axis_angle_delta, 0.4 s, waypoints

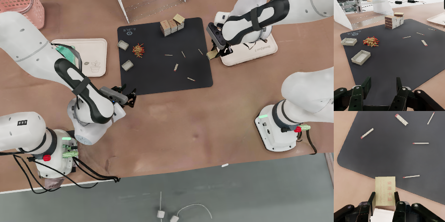R 357 -287 64, -9 24 -97, 93 36 0, 37. L 221 152 50, 73 -46 -50, -53 -85 0, 50. Camera -163 3 1040, 25 -2 -97, -11 -99 -1

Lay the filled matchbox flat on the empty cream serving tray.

right position: 1.9 -11.2 -0.5; rotation: 0.01 0.01 -1.00 9.9; gripper: 3.7
left gripper: 5.0
